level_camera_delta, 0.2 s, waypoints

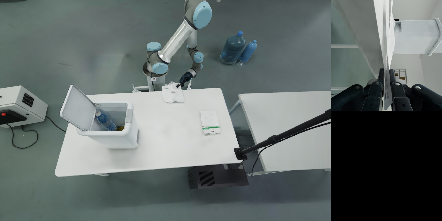R 106 952 747, -65 4 -76, -3 -100 -3, 10. Camera 959, 0 88 48, 100 -1 0

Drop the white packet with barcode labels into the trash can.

R499500500500500501490
